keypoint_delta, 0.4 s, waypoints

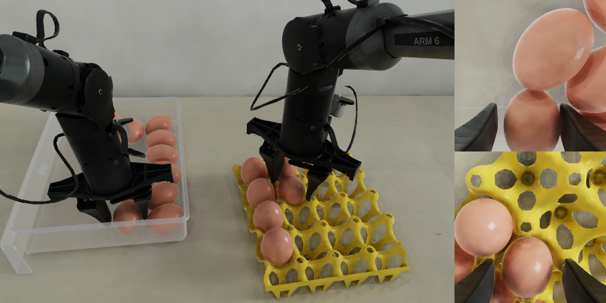R 102 391 381, 0 100 0, 80 0 -60, 53. L -149 426 348, 7 100 3, 98 -8 17, 48. Camera 457, 0 66 75, 100 -1 0

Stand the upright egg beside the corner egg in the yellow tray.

R499503499502500497496500503 L499506499483503494515499499
